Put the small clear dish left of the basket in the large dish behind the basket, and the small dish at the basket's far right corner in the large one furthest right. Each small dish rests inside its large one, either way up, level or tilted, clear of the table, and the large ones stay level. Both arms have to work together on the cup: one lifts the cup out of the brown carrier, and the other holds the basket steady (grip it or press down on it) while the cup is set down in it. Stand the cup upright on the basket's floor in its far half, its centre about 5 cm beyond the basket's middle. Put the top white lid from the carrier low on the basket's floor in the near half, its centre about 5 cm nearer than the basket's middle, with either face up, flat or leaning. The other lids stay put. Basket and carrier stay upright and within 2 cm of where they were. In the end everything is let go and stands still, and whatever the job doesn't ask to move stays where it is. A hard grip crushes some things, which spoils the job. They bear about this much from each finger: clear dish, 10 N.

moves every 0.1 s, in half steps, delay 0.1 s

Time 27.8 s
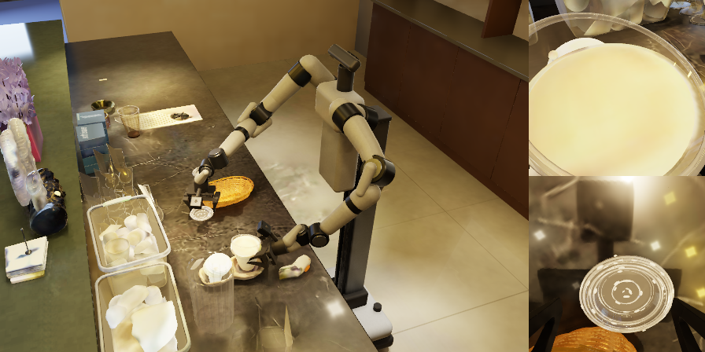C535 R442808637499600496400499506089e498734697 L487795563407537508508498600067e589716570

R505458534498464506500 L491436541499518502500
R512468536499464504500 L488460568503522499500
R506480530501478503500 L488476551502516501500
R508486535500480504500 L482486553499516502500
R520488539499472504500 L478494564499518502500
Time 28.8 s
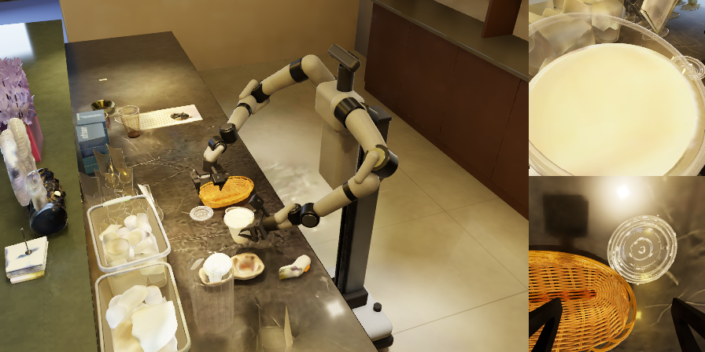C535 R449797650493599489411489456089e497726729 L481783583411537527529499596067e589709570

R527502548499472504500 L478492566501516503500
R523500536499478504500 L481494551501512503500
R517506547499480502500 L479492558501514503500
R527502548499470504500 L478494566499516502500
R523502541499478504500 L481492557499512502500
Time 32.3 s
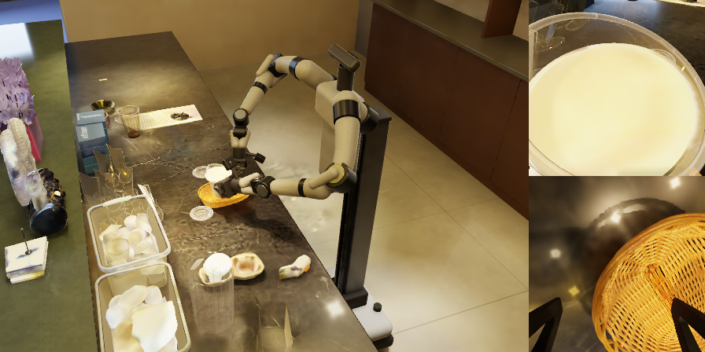C535 R475809687498596473490473404089e515710761 L460783647435537566571499570067e562729578

R496500505 L501494509
R497500503 L501494509
L500494506
L500496504
hold
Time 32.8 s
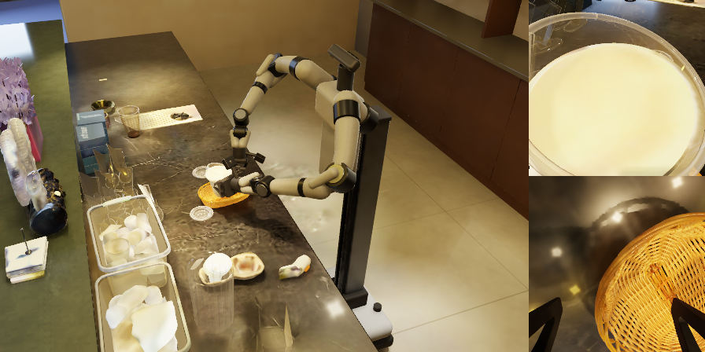C535 R475809688497597474490474404089e516710761 L460783648435536567572500569067e561729578

hold
hold
R500500504500498500491 L486504527502500501490
R501500509500498500491 L474510552
R500500511500500500482 L466516570
R500500506498500499482 L474514546
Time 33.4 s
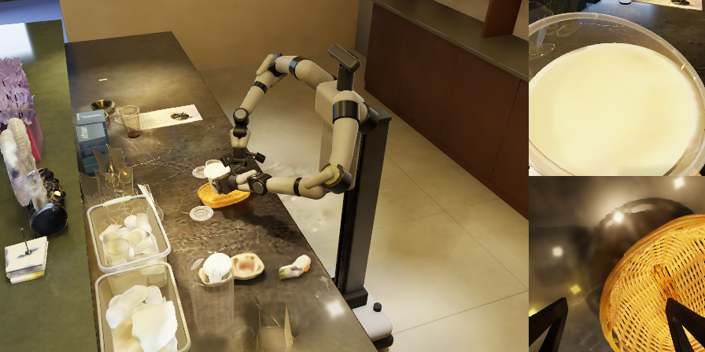C535 R475809689497597475491475404077e516710761 L457783655437535569574499568067e558732581

R499500502498500499482 L479532528
R500500500498500499482 L479550518498494499490
R498500499500500500482 L480562518499494497490
R500500500500500500482 L489534519
R500500500498500499482 L490524509
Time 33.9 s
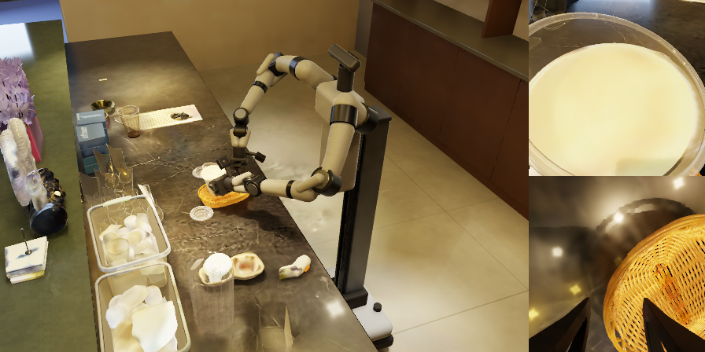C535 R475809689498597474491474404039e516710762 L453793663437537569573499568067e552741588

R500500500498500499482 L492526499
R497500501500500500482 L497536497
R497500501500500500486 L503534499
R499500502500500500490 L499522502
R500500500500500500490 L497514501
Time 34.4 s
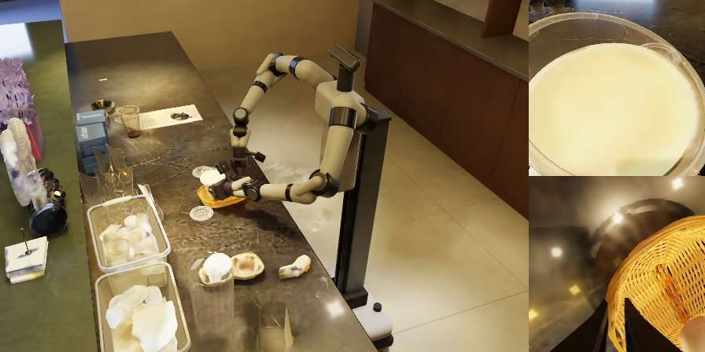C535 R475809689498597474491474404012e516710762 L452799664436536568572499569067e551744591

R500500500500500500495 L497514501
R500500500500500500495 L500514500
R500500500500500500495 L502514501
L500514500
L500512500
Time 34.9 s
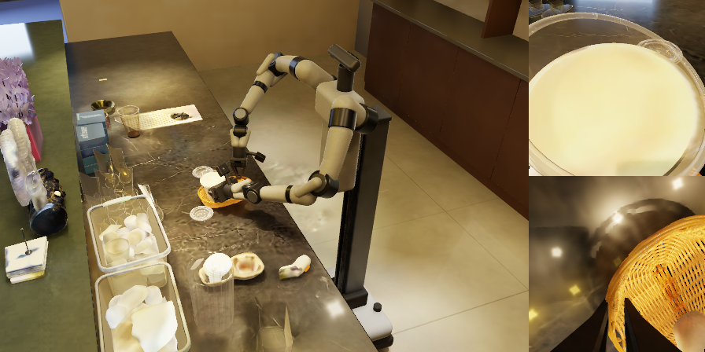C535 R475809689498597474491474404012e516710762 L452802664436536568573500569067e551746592

L500508500
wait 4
L501504498
hold
hold
L500500500500500500523
L500500500500500500523
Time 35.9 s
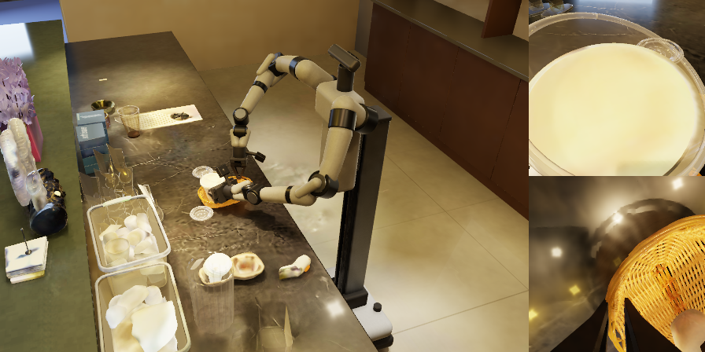C535 R475809689498597474491474404012e516710762 L451802664436535568572499569069e551747593

L500502500500500500517
L503506499
L503506499
L503504499
hold
L523498479
L542494456
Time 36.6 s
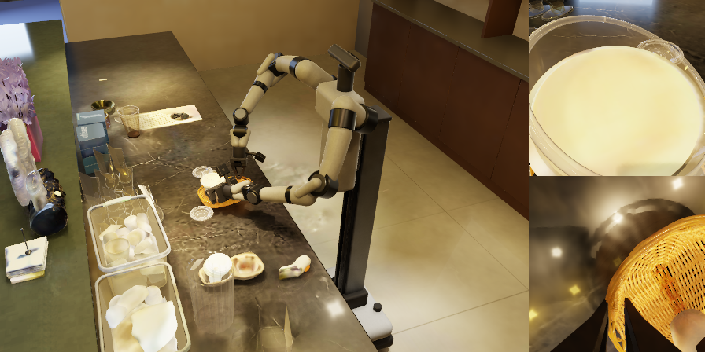C535 R475809689498597474491474404012e516710762 L452801664436535568573500569088e552746592

L553494437
L533502450
L534474455489498490500
L546442451481500482500
L536434430476498485500
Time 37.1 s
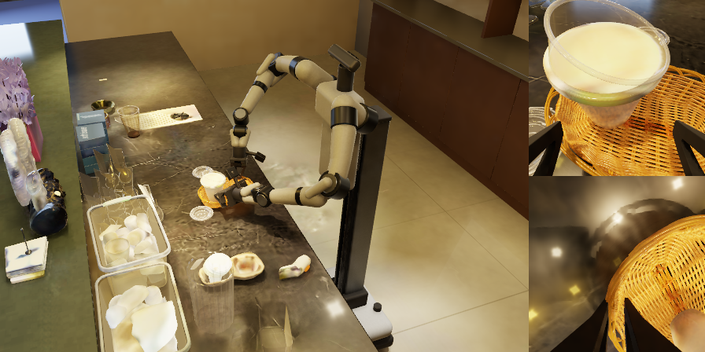C535 R475809689498597474491474404012e516710762 L464798656440540569575498567088e559739583

L521456410473492486500
L522470423478494483500
L516476429480496484500
L505480423480498484500
L503486422482498485500
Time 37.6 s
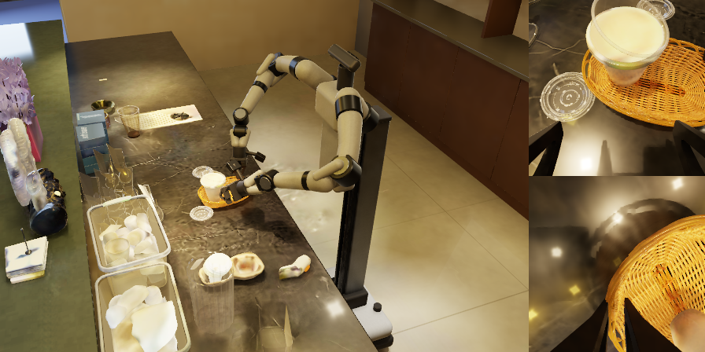C535 R475809689498597474491474404012e516710762 L469789639446560558574501568088e564720575

L498486425484498486500
L493490421482498485500
L493492421482498485500
L493490421484498486500
L493490421481498487500
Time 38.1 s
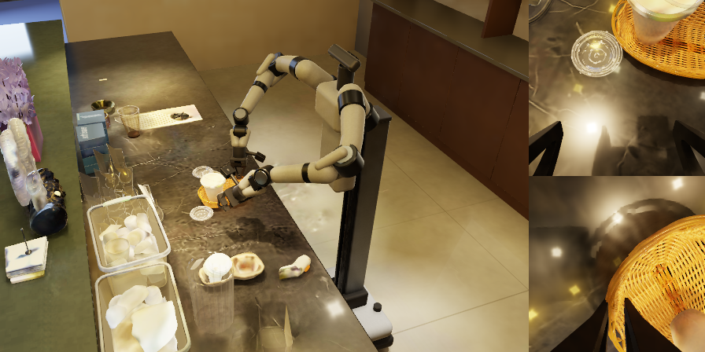C535 R475809689498597474491474404012e516710762 L469787621455575549574501567088e565710574

L494492419481498487500
L492490423481500487500
L492490423481500487500
L490488428483500487500
L490488430483500487500
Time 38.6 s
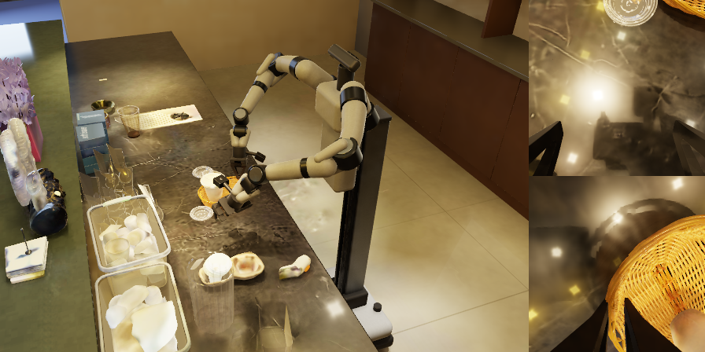C535 R475809689498597474491474404012e516710762 L468786601465587536574502567088e563705575

L491490426482500485500
L492490429484500486500
L490488430483500487500
L491490431483500487500
L491490431483500487500
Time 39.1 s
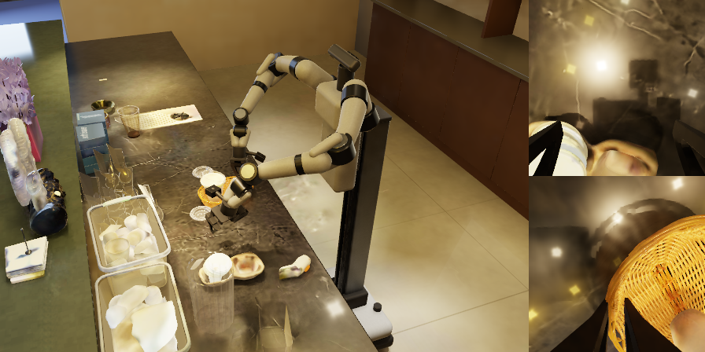C535 R475809689498597474491474404012e516710762 L467785582477595522575503566088e558702578

L491496431481500487500
L491502431482500485500
L494506442486500486500
L492502469492500493500
L495510479491502495500
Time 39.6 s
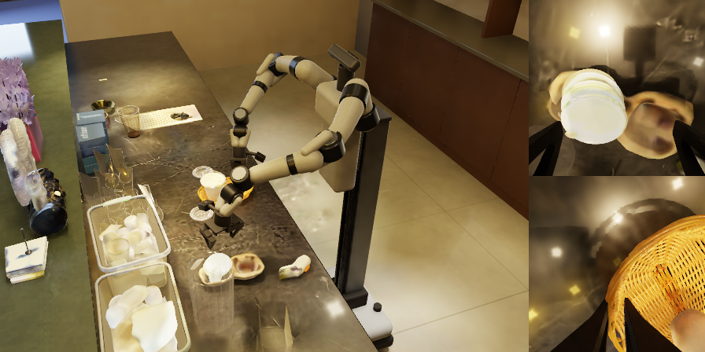C535 R475809689498597474491474404012e516710762 L466786564489599508575503567088e551703582

L496514477491502495500
L498518476493500495500
L500518483496500494500
L500514487496502494500
L496510492
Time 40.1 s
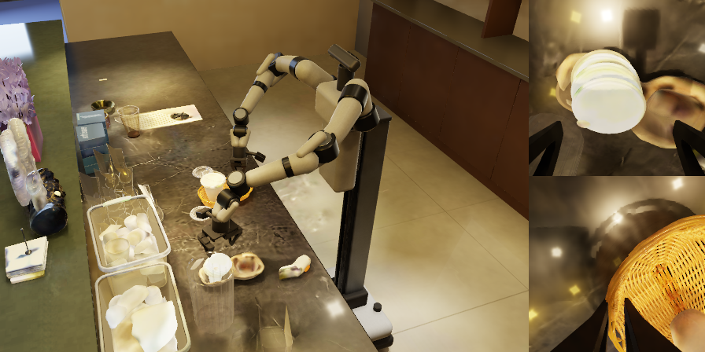C535 R475809689498597474491474404012e516710762 L466789558494600501575504566088e548705584

L496506494496500499500
L501508492
L500508494497500497500
L501508492
L498506493499500497500
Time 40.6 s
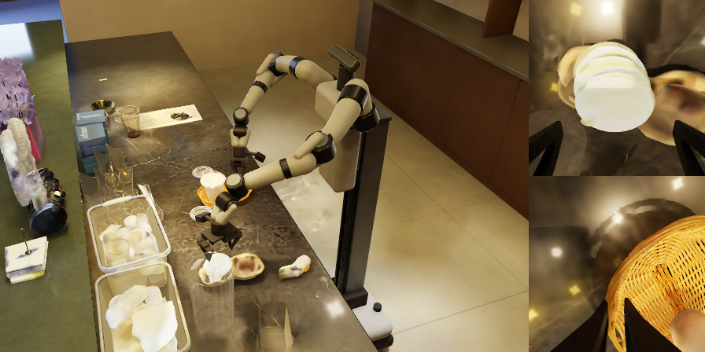C535 R475809689498597474491474404012e516710762 L466791555496600498575504566088e546706585

L497504497
hold
hold
hold
hold
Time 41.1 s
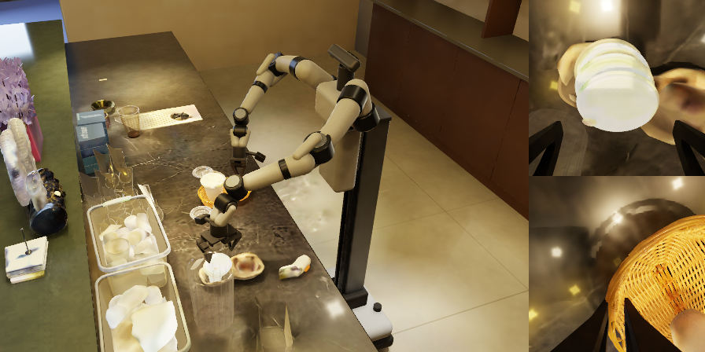C535 R475809689498597474491474404012e516710762 L466792555497600498575503566088e544707586

R500500500500500500534 L497530501
R500500500500500500534 L497560501
R500500500500500500524 L500558504
R501472509500500500505 L498528506
R501444520 L491498497496500505500
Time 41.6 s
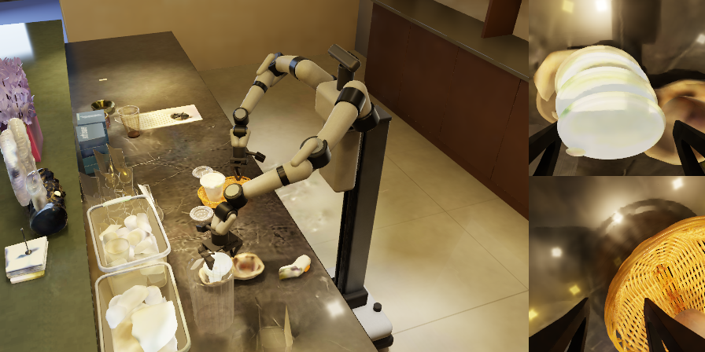C535 R475808690498597474491474404044e516709762 L467801556500600500576500566088e542712587

R500424523 L490492492496500505500
R496444516 L491494495
R498464533 L493494495
R500470553 L493496495
R500470564 L496496494
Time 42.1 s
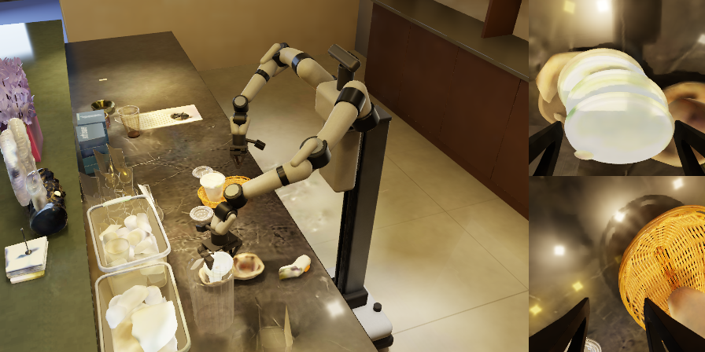C535 R475797697498597474492474404044e521699765 L466801556499600499576502565088e542712588

R494476545 L497498497
R492482540
R495486537
R495488537
R493490531
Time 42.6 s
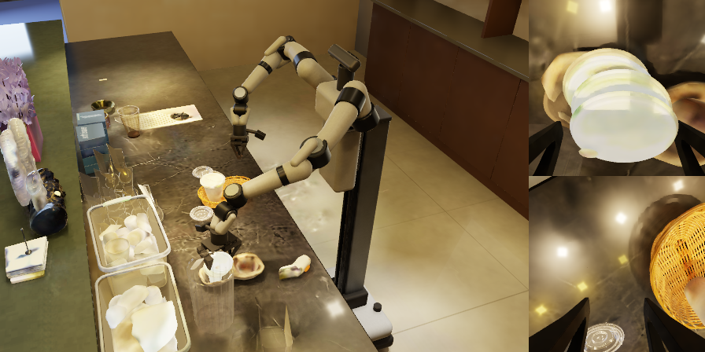C535 R475793708499597474491474404044e526693767 L466800555498600498576503565088e542712588

R496490522
R495492519
R494492515
R495494513
R496494511
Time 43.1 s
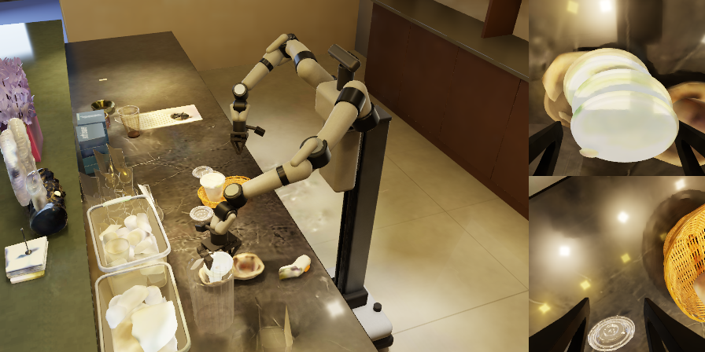C535 R475791713499597474491474404044e528691767 L466800555498600498576503565088e542712588

R496494511
R496494511
R497494509
R496496505
R497496501
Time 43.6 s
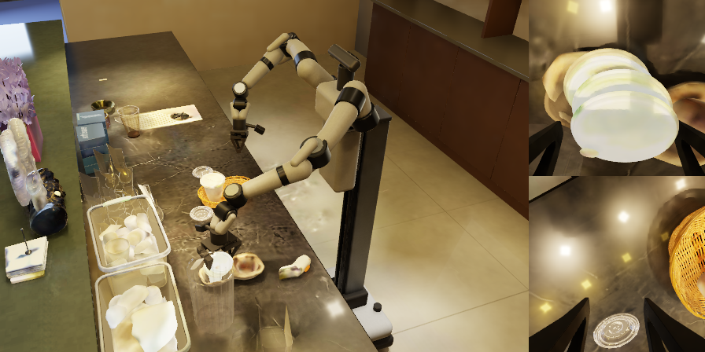C535 R475791716499597474491474404044e529690767 L466800555498600498576503565088e542712588

R496496500
R496496499
R496496499
hold
hold
hold
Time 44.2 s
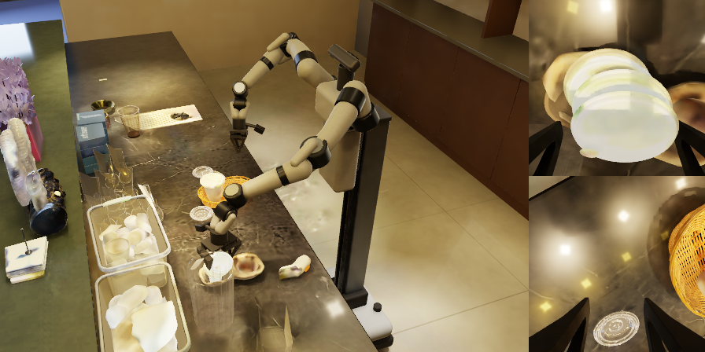C535 R474790716498597474491474404044e529690767 L466800555498600498576503565088e542712587

hold
L504496501
L508494503
L503494503
L506498496
L506500496
L505500498
